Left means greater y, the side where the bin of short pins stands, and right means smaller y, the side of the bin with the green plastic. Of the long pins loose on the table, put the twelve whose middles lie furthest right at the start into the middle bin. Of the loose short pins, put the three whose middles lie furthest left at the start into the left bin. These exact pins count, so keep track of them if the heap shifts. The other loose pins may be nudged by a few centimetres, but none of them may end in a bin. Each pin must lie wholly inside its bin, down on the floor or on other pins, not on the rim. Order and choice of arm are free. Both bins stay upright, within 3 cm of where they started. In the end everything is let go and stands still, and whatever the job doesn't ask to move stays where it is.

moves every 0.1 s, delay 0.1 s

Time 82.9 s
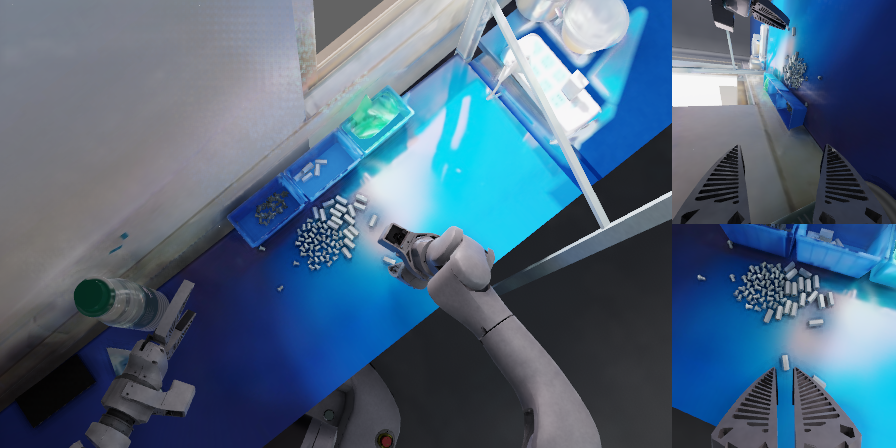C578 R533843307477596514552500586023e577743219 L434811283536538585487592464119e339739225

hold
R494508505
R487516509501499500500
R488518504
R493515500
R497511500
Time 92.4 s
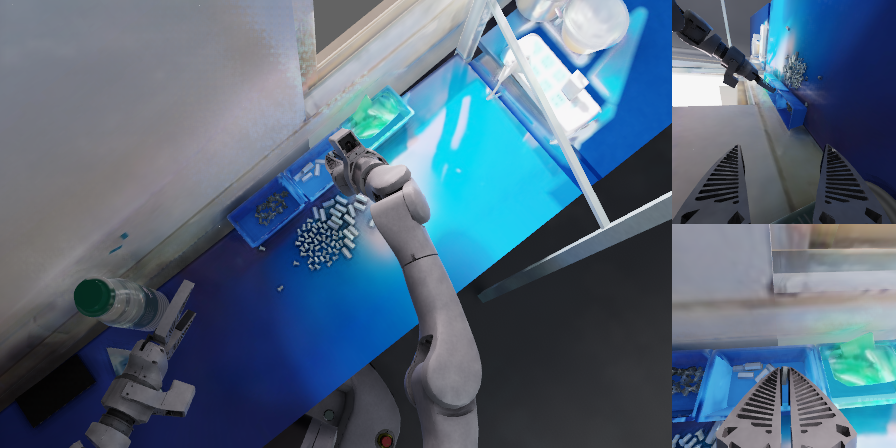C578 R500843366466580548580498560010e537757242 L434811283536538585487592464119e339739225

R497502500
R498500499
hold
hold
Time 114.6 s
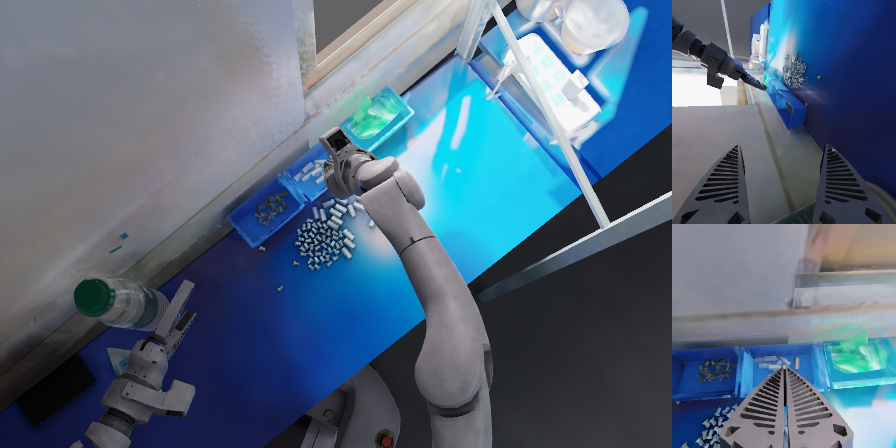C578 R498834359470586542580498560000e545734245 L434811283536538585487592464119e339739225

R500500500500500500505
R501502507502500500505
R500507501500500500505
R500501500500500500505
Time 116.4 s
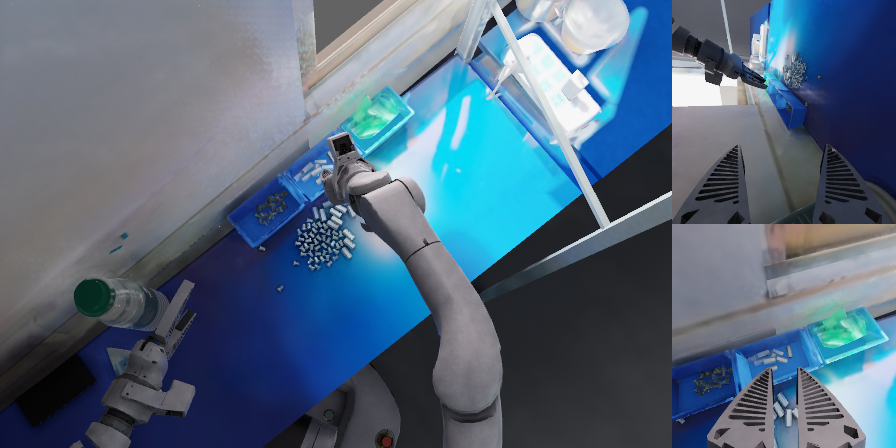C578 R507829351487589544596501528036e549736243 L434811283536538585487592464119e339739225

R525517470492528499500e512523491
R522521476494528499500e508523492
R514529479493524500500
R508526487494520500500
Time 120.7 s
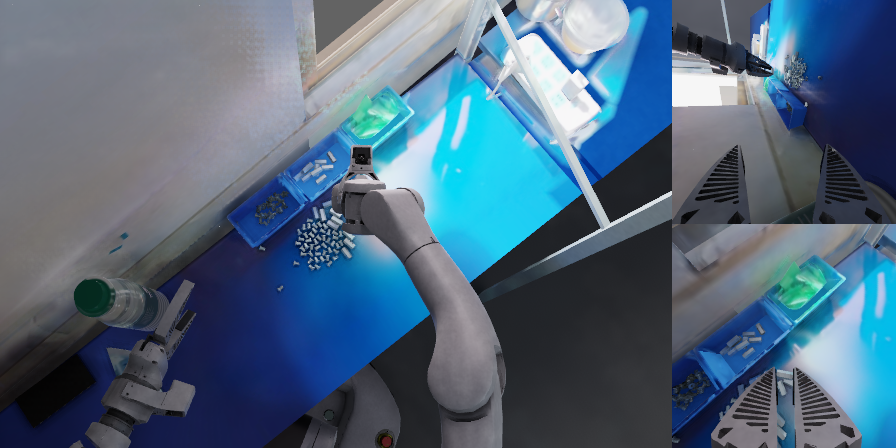C578 R513829344496593537600502507024e548730244 L434811283536538585487592464119e339739225

R465466514505473500500e483490507
R457487517504474500500e473504511
R465527509502475501500
R475549508503474501500
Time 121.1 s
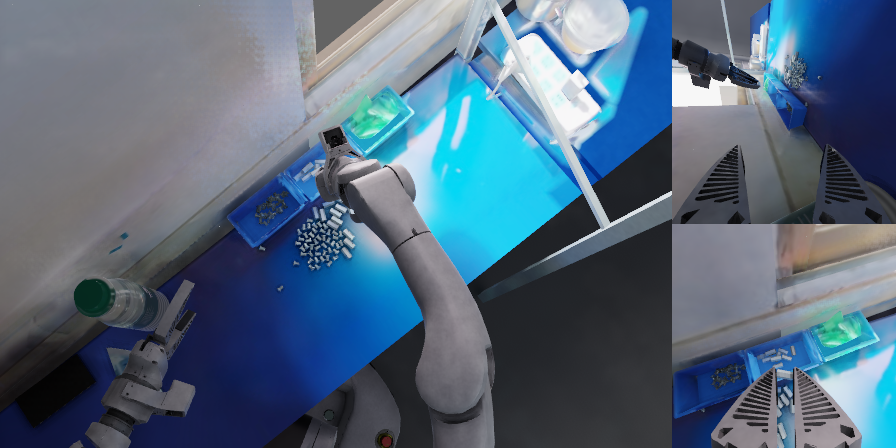C578 R500822352482590540591500541024e543727246 L434811283536538585487592464119e339739225

R484551507502483501500
R487543506501491501500
R492532504500496501500
R494522503
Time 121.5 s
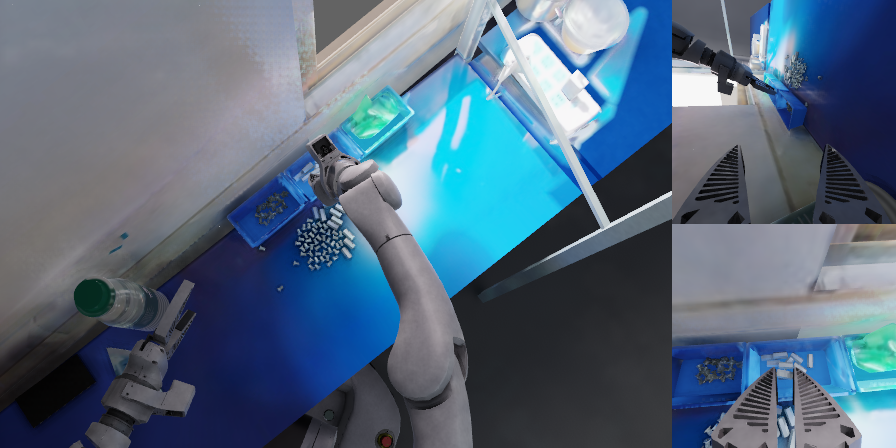C578 R494840355473589537580499560024e537737247 L434811283536538585487592464119e339739225

R497510502
R499504500
hold
hold
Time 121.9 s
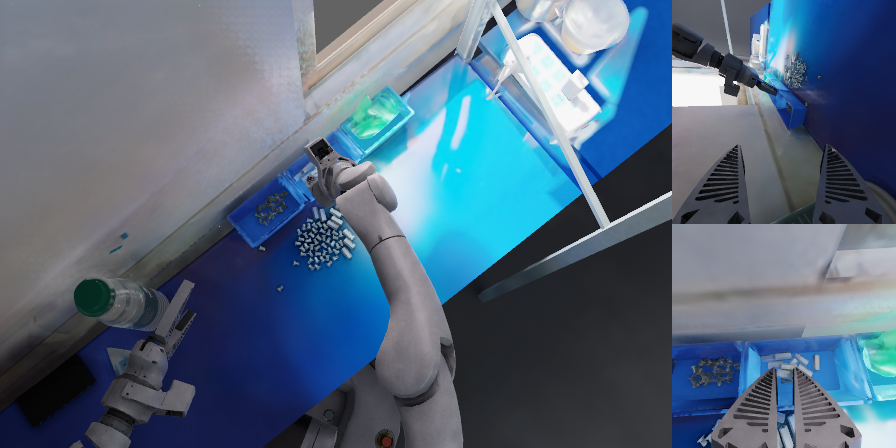C578 R492844355472589536580500560024e534741247 L434811283536538585487592464119e339739225

R502500501
R502500501
hold
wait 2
R501496500501499499514
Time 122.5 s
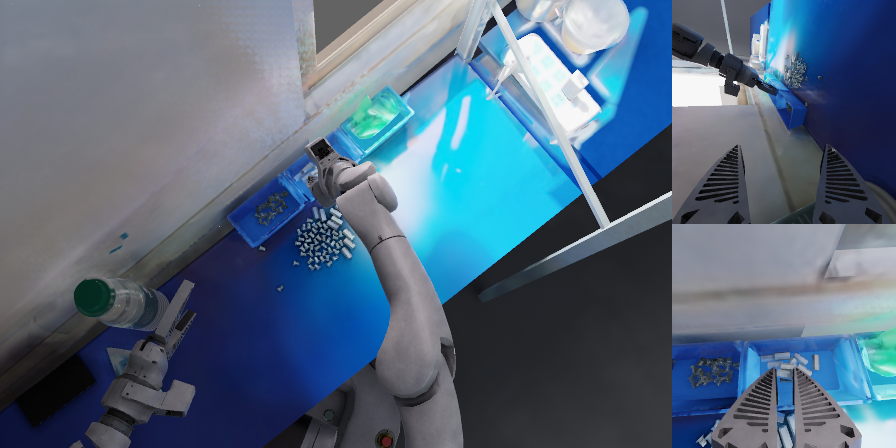C578 R492844355472589537580500560024e534741247 L434811283536538585487592464119e339739225

R501492499501499499512
R504472498500498500508
R506457495499498500500
R521452484498494497500
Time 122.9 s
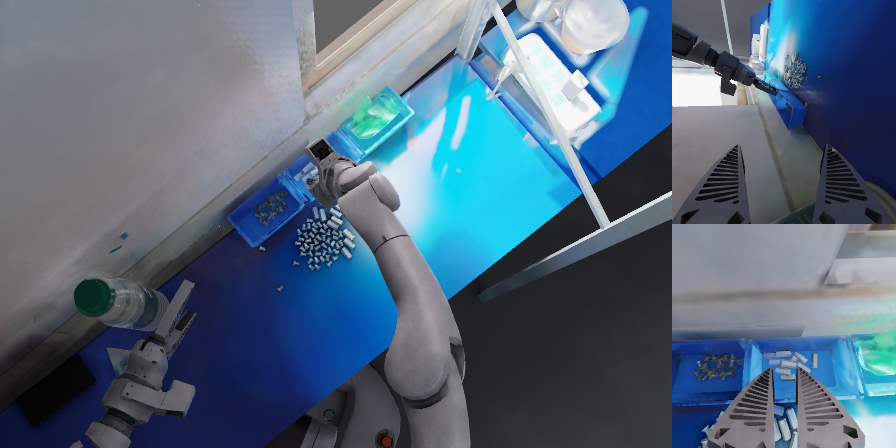C578 R494836353472589536578499563034e540735246 L434811283536538585487592464119e339739225

R533454475496490496500
R549471470496489494500e536470486
R554488467496488494500e539481482
R554508463495489495500
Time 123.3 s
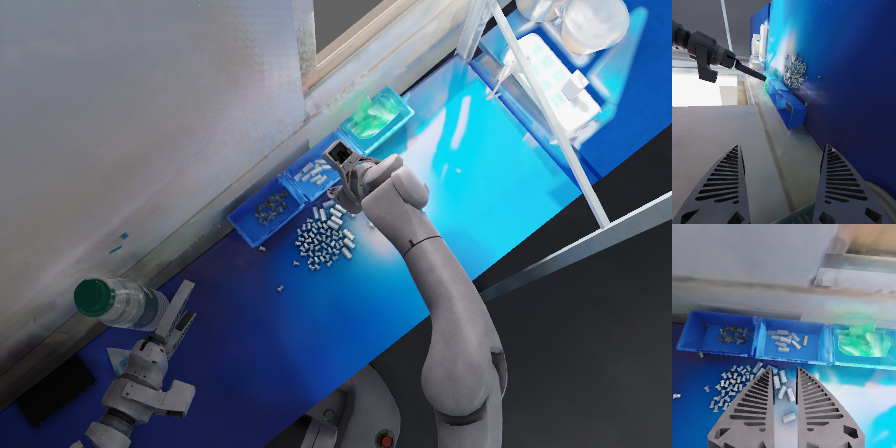C578 R507827343474593527567498574034e549724243 L434811283536538585487592464119e339739225

R551517468496489496500
R535525476497490497500
R522530485497491497500
R509527491497493498500
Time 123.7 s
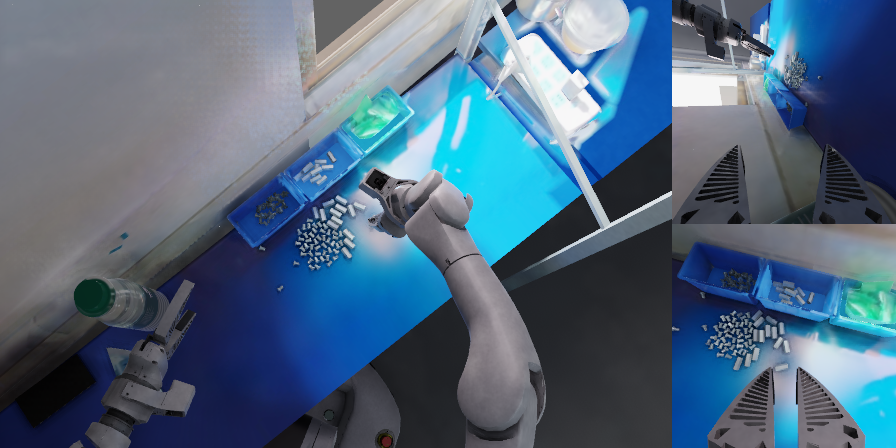C578 R525835331477596517555498583034e560723238 L434811283536538585487592464119e339739225

R501520496498496499500e497518502
R498510498e499512501
R499505496
R502501499
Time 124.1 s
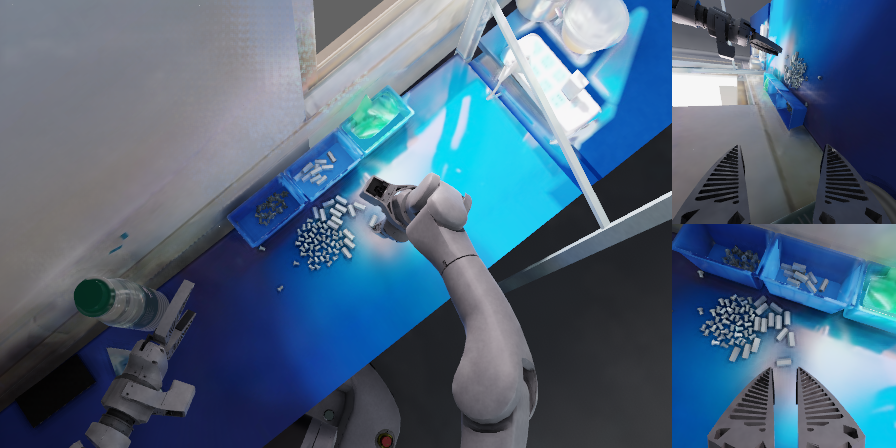C578 R525842329477596514550499587034e559728238 L434811283536538585487592464119e339739225

hold
hold
hold
hold
hold
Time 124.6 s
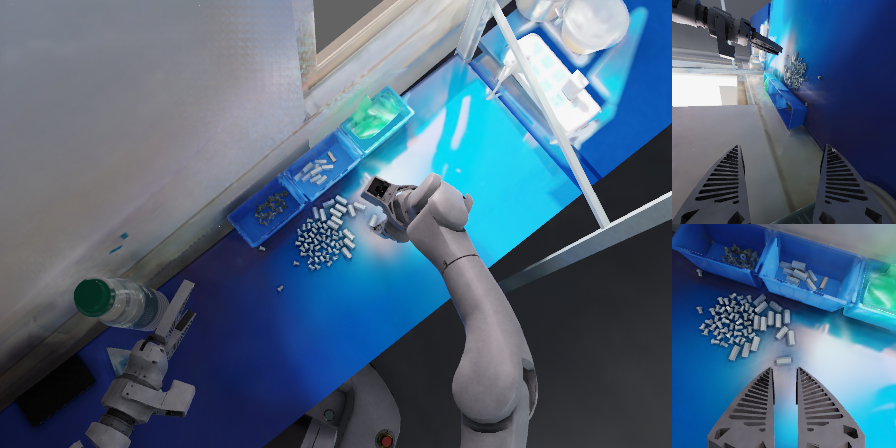C578 R526842329477596514550499586034e559729238 L434811283536538585487592464119e339739225

hold
R492508503
R485515507
R488517505
R495514502
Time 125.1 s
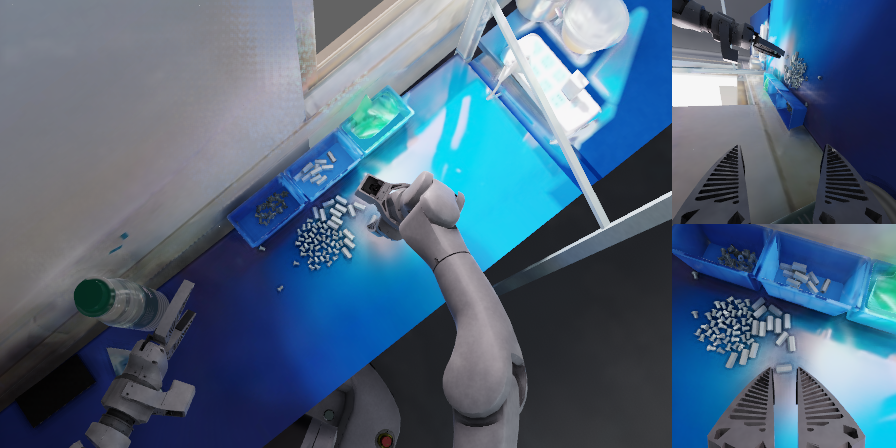C578 R523846331477596514551500586034e556731240 L434811283536538585487592464119e339739225

R499510501
R499507501
R499503501
R499501502
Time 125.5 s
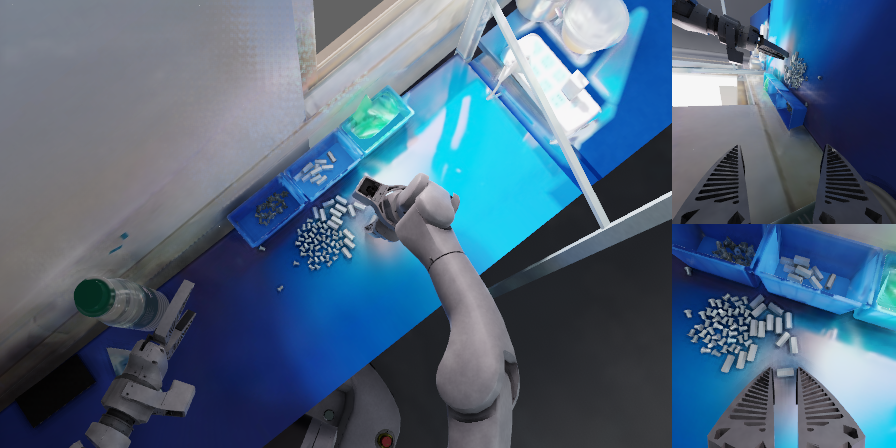C578 R522849330477596513551500586034e554734240 L434811283536538585487592464119e339739225

R499500502
hold
hold
R500500501501500500483
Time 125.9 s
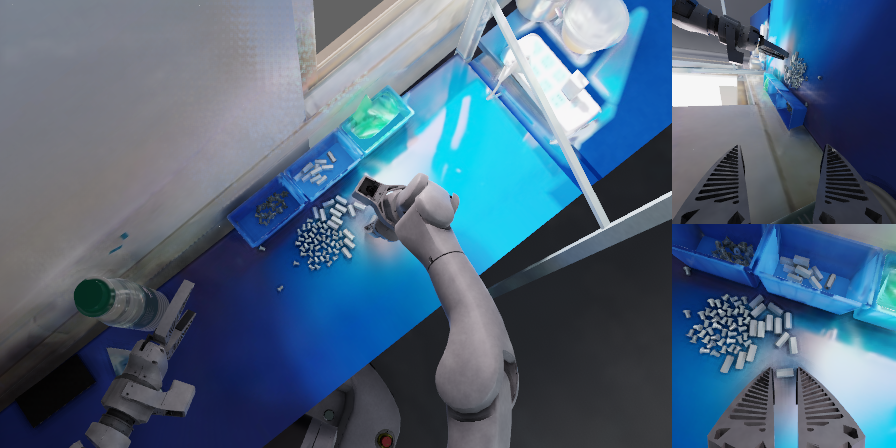C578 R522849331477596514551500586034e554734240 L434811283536538585487592464119e339739225

R500500501501500500483
R500500500500500500493
R500499500500500500494
R500499500500500500494
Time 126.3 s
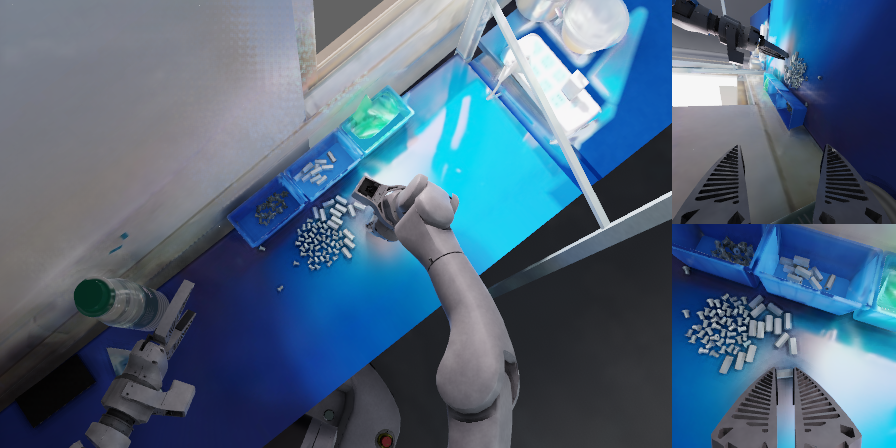C578 R522849331478596514551499586024e555734240 L434811283536538585487592464119e339739225

R500500500500500500494
R499487502501501501504
R499475503502503502500
R494459513505508505500
R489450522507511507500
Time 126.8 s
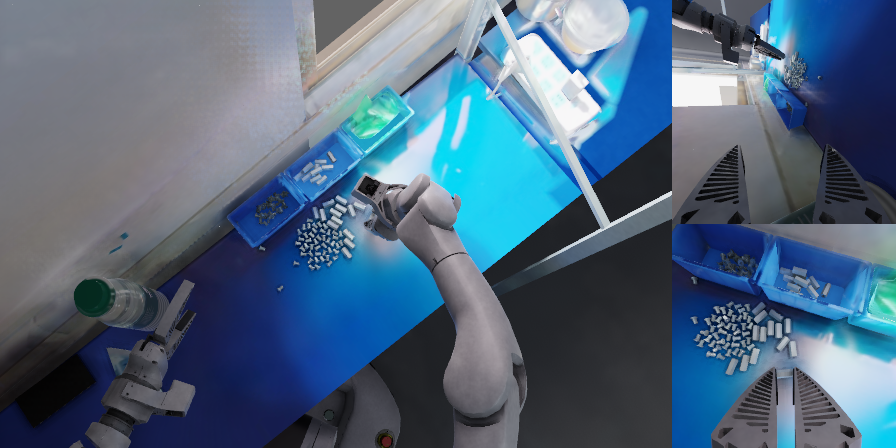C578 R520841333474595518555499584024e557731240 L434811283536538585487592464119e339739225

R483455532507512508500
R478464538507512508500e493506504
R473480543507512508500e484519509
R473500541506513508500
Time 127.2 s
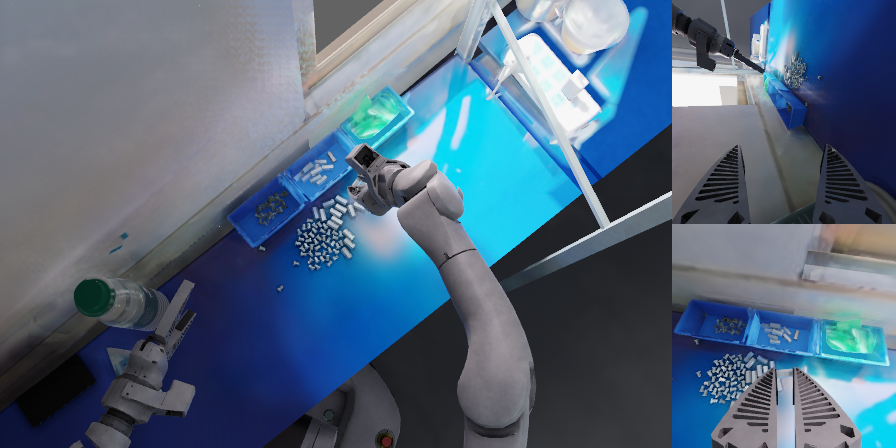C578 R512824348468589533567496574024e556729240 L434811283536538585487592464119e339739225

R472523535506512509500
R474540530505511509500
R480546518503507506500
R484544509501503503500
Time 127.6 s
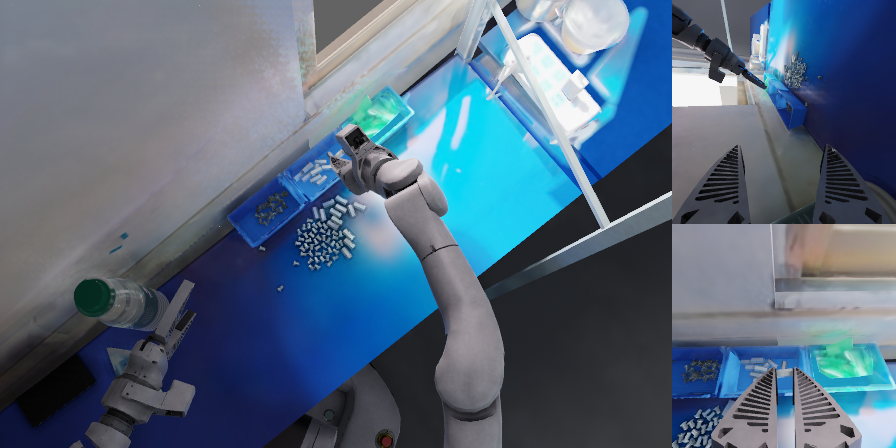C578 R503834364465581547579498562024e547742243 L434811283536538585487592464119e339739225

R490532504
R493523501
R496512500
R498506499
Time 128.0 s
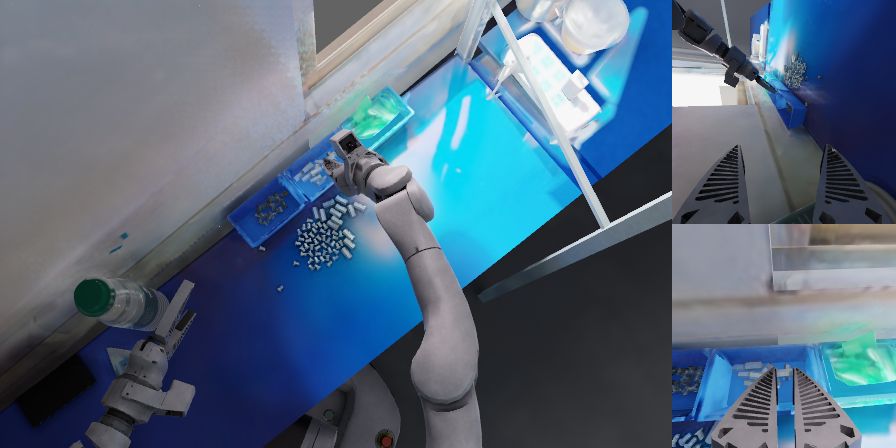C578 R500842366465581548580499561024e542749243 L434811283536538585487592464119e339739225

R499503499
R499502499
R500502499
R500502499
R500502499
hold
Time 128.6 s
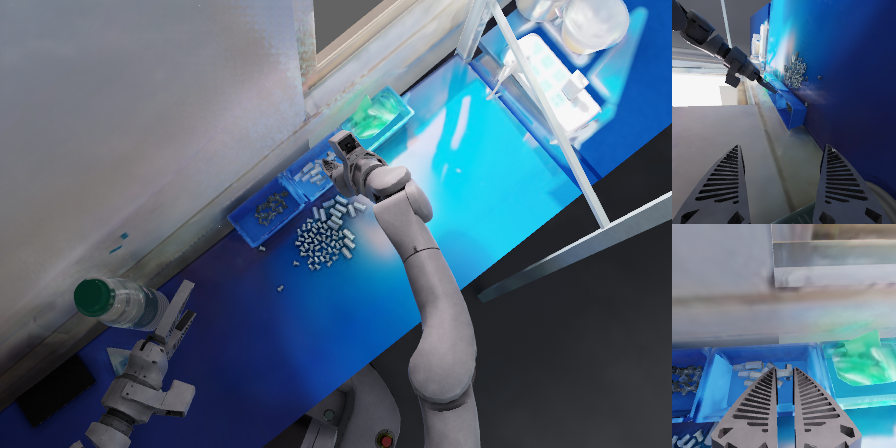C578 R500843365465581547579499561024e541750243 L434811283536538585487592464119e339739225

hold
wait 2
R501497500500500501514
R501494499500500501508
R504479495500499500500
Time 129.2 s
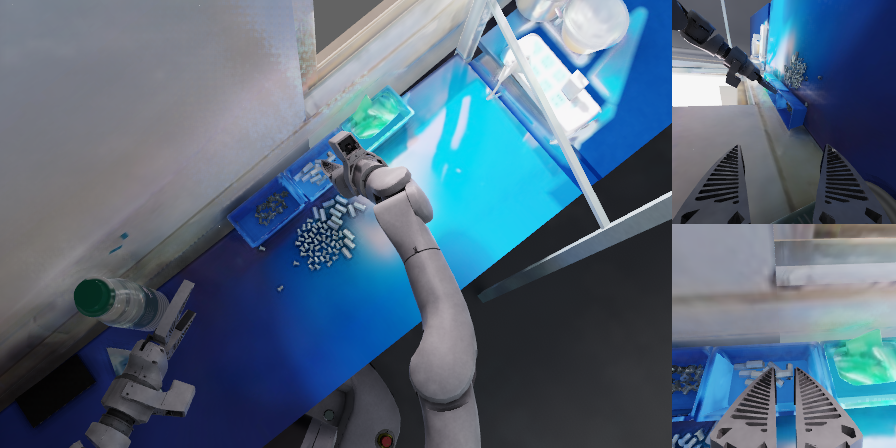C578 R500843365464581547579499561030e542749243 L434811283536538585487592464119e339739225

R508464493
R519459484499493498500
R528462474498488497500
R537476469498486496500
